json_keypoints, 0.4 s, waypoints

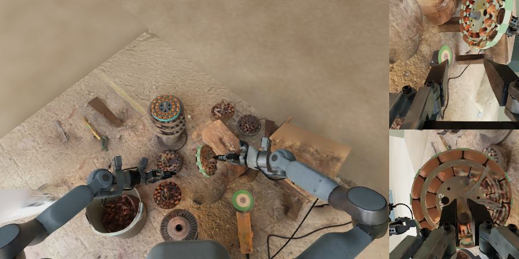R 523 -112 319, 28 82 -51, 3 -54 -84, 13. L 449 78 334, 21 -85 -49, -1 -50 87, 40. Camera 38 -19 1558, 45 -1 -89, -4 -100 -1
{"right": {"points": [490.1, -209.8, 379.9, 522.9, -103.2, 332.7, 523.7, -120.8, 305.0]}, "left": {"points": [424.6, 179.7, 392.5, 449.1, 63.1, 359.7, 449.4, 92.9, 308.1]}}

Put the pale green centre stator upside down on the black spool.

{"right": {"points": [456.7, -193.4, 392.2, 485.2, -77.8, 374.6, 485.6, -82.6, 355.2]}, "left": {"points": [424.7, 185.7, 393.8, 449.5, 64.4, 395.5, 449.5, 78.7, 336.8]}}
